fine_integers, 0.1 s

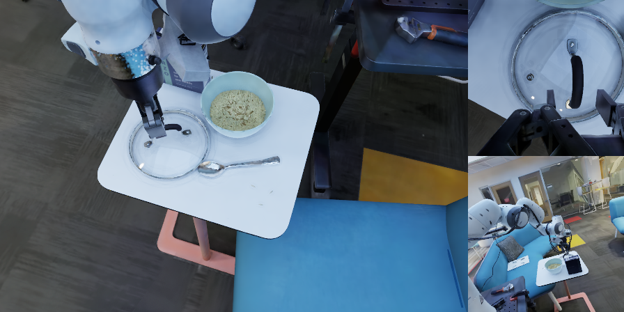R 593 426 86, -2 -1 -100, -38 92 0, 45. Camera 429 732 573, 3 -45 -89, -100 -7 1
59342,42644,8594,6060,-30638,97,4505

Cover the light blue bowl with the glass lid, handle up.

58597,42649,8058,6157,-30799,98,4464
